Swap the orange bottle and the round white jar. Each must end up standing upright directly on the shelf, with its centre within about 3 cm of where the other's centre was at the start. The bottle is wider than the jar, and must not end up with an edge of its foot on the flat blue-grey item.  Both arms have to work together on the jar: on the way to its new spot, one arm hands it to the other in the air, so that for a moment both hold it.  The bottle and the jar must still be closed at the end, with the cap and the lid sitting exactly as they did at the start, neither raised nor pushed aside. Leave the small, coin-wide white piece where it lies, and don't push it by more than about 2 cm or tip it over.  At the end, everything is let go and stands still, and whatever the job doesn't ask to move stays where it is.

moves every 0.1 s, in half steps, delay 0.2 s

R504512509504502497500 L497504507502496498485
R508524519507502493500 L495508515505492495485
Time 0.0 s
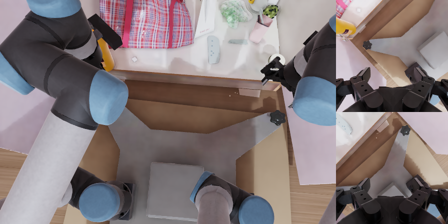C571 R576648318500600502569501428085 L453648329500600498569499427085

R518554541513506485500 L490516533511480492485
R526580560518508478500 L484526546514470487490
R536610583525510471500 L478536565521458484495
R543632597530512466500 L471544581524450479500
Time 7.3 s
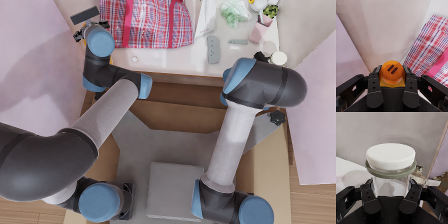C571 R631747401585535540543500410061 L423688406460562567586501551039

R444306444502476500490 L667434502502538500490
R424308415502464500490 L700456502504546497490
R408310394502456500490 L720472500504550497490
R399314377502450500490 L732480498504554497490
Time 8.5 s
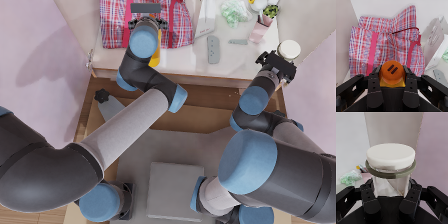C571 R603679368553535577583500444061 L490678405504563578600501494039

R414286415502432500490 L740496478504568497490
R417288420502432500490 L742496477504568497490
R420288426504434499490 L742496475502568498490
R425298429504438499490 L742496475502568498490
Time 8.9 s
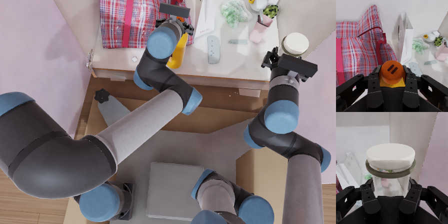C571 R595658359532536588594500466061 L514678403522563575596501471039

R430306434504442499490 L741496473502568498490
R438330443504450499490 L741496473502568498490
R446352451504458499490 L739496474502568498490
R458386461504468499490 L738496476502566498490
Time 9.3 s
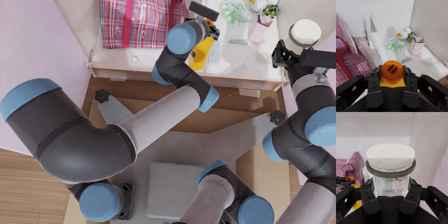C571 R586632351505536593600501494061 L545680401544563564582501443039

R468412470504476497490 L736498478501562496490
R478442480504484497490 L735502483501556496490
R485464487502492498490 L733504485501550496490
R488478492 L731508492502544498490
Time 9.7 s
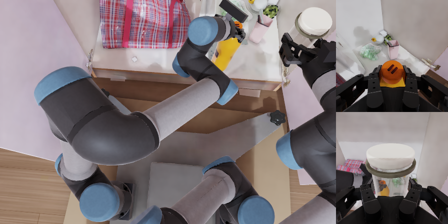C571 R582620347494535593600501507061 L569680400558563552567500426039

R491486496 L727510494502540498490
R493490497 L720512500502532498490
R493492497 L713514503502528498490
R495494497 L692512503502522498490
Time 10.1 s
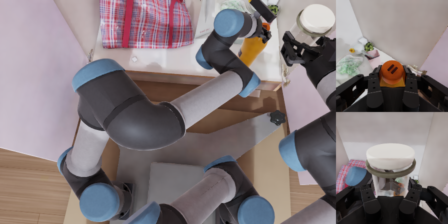C571 R581617346491535593600501509061 L598683400567563539551500414039

R495496497 L672510503502520498490
L638506500502516498490
L611502497502512498490
L578498493502508498490
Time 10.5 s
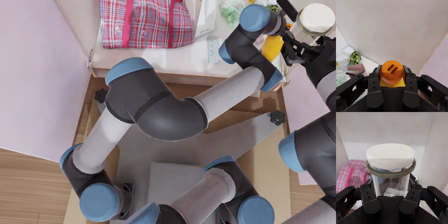C571 R580616345491534593600500509061 L617685402570563534544500410039

L551494492502506498490
L535490489
L522488490
L518488488
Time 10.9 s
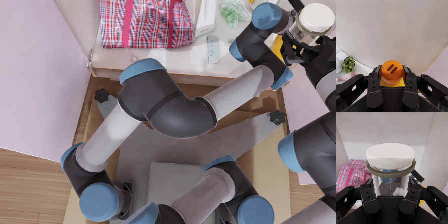C571 R580616345492534594600500509061 L627687403571563532541500409039

L514488487
L512488488
L508490490
L505492495
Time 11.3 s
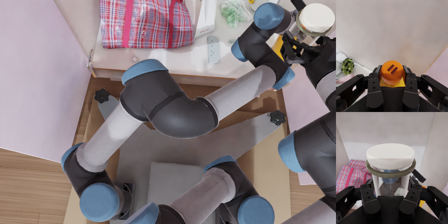C571 R580616345492534594600500509061 L628686402571562532540500408039

L502494498
L500494500
L498496502
L496496503
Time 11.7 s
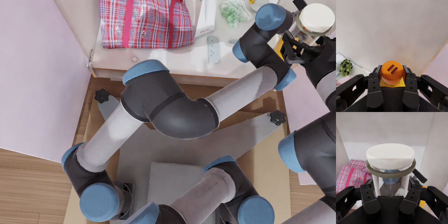C571 R580616345492534593600500509061 L629686401572562531539500408039

L496498503
L496498503
L496498503
L496498503
L496498503
L496498503
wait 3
L498502502
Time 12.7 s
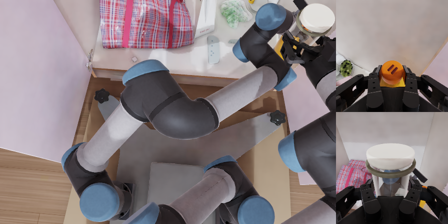C571 R580616345492535593600500509061 L629685401572562531539500408039

L498504502
L498512502
L496520503
L496528503
L496536503
L497542505
L497548505
L497542505
L497534505
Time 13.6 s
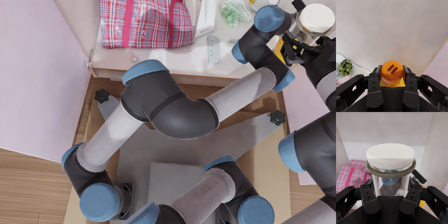C571 R580616345492535593600500509061 L629687401572561531539501408039

L497526505
L497522505
L497518505
L499512504
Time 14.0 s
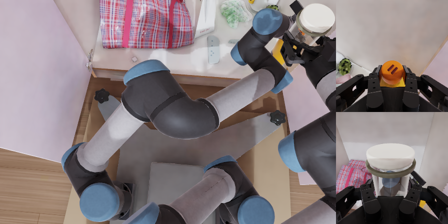C571 R580616345492535593600500509061 L629690401572561532539501408039

L500506502
hold
hold
hold
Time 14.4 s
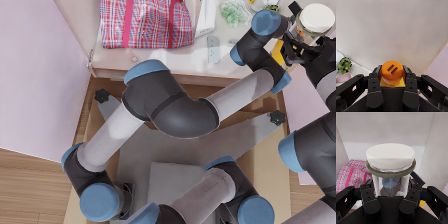C571 R580616345492535593600500509061 L629691401572561532540501408039

hold
L500502500498500500533
L500502500498500500533
L500502500498500500533
L500502500500500500533
L500502500500500500531
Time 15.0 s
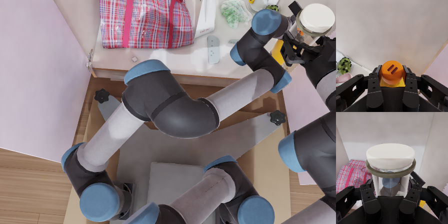C571 R580616345492535593600500509061 L629691401572562531540500408040

L500500500500500500516
hold
hold
hold
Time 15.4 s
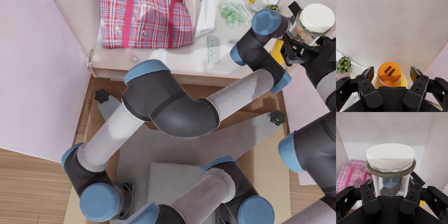C571 R580616345492535593600500509061 L629692401572562531539500408072

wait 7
L489488494
L478480490
L451458479
L429438471
L395428463
L368422459501502496500
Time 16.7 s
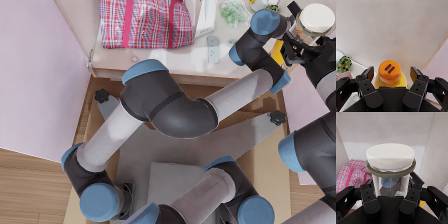C571 R580616345492535593600500509061 L626690400572562531540500408072

R493506503500494500490 L335434459503504493500
R485510507500488500490 L309446460504506491500
R466522513500474500490 L289458462504508491513
R451532520500462500490 L277466464506510489513
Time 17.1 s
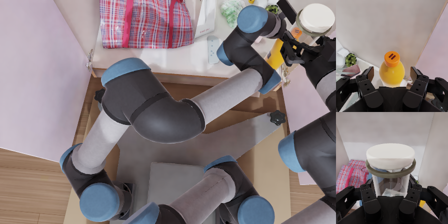C571 R580617345491534593600500510061 L612683396573561531539500408072

R430546526500446500490 L271470463506510489513
R414556531500436502490 L269472464506510489513
R403562535500428502490 L267474464506510489500
R395566537500422502490 L267476464504510487500
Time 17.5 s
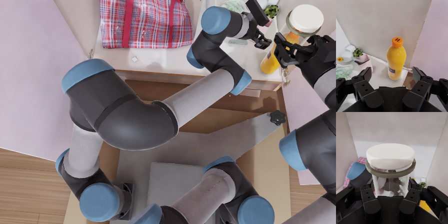C571 R575620347478535591597499524061 L586678392576558529536500407083

R393566537500420502490 L268472462506510487500
R391566538500420502490 L270470459505510485500
R391564536500420500490 L277454452507512482500
R391564536500420500490 L281442445506514480500
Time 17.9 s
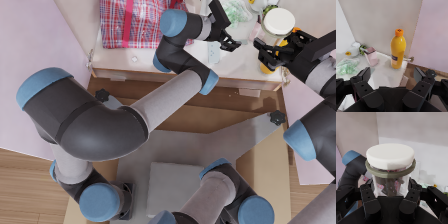C571 R561629352448535578583500556061 L555675388581553526531500405085

R390564534500418500490 L298418434507518474500
R388566534500418502490 L310400423508520470500
R388566534500418502490 L333378414510522466500
R388568534500418502490 L351362407509524462500
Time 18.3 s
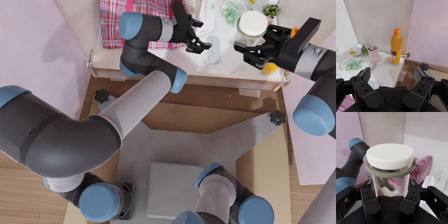C571 R550635356428535559563500577061 L533669383586546523526499404085

R390568534500418502490 L378360408509524462500
R390570534500418502490 L401362411507522464500
R398564530500422500490 L426384425506518470500
R406560529500428500490 L445406439505514475500
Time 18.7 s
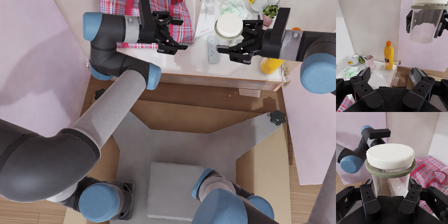C571 R537643360412535532534500594061 L514654373594532516517499401085

R425550521500442500490 L465436458503510483500
R440540516500454500490 L478460472502506489500
R459528510500468500490 L489478484501504496500
R475518507500480500490 L494488491
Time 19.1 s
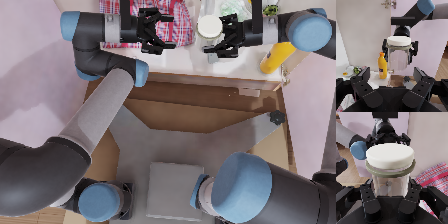C571 R526650364406535505505500600061 L507642365597521510511500401085

R486510503500488500490 L497492494
R492506502500494500490 L497494496
R496504501 L497496496
R496504501 L500496498
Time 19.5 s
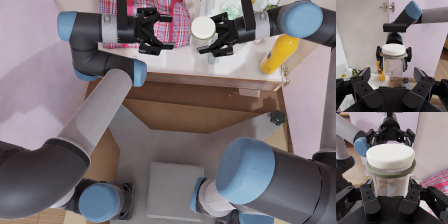C571 R523652365406534495495500600061 L506641364598520509509500400085

hold
hold
hold
hold
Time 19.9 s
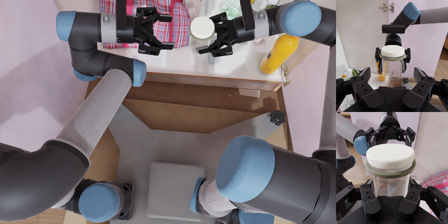C571 R522653365406534494494500600061 L506640364598519509509500400085

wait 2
L513504502
L525506501
L547512503
L572516502
L586520504
L595522504
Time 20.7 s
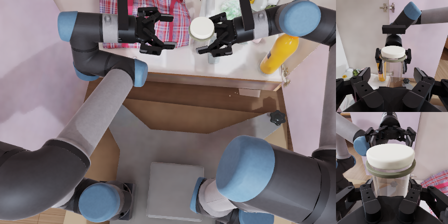C571 R522653365406535494494500600061 L508640364598519510510500400085

L592520502
L588520503
L578518501
L567516501
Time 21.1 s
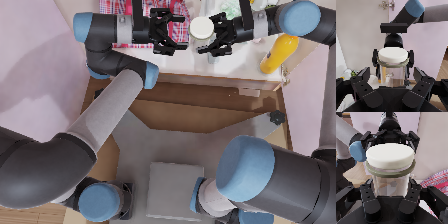C571 R522653365406535494494500600061 L517642365598519510510500401085

L555514499
L543512500
L533508500500502500460
L522506498500502500460
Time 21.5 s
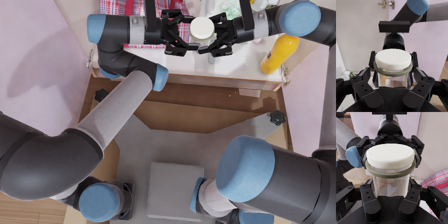C571 R522653365406535494494500600061 L525644365598519510510500401085

L516506497500502500460
L514506497
L511506496498502500460
L509506496498502500460
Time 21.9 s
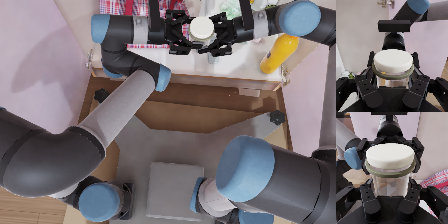C571 R522653365406534495494500600061 L527644365598519510510501400061

L507504493498500500460
L507504493498500500460
L507504493
L505504493
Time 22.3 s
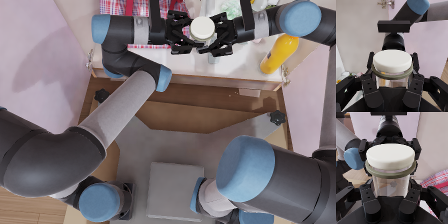C571 R522653365406534495494500600061 L527644365598519510510501401060

L505504493
L505504493
L505504493
L505504493
L505504493
L505504495
L505504495
L505504495
L505504495
L505504495
L505504495
L505504495
L505504495
L505504495
L505504495
R498498498500500500524 L505504495
R498498498500500500524 L505504495
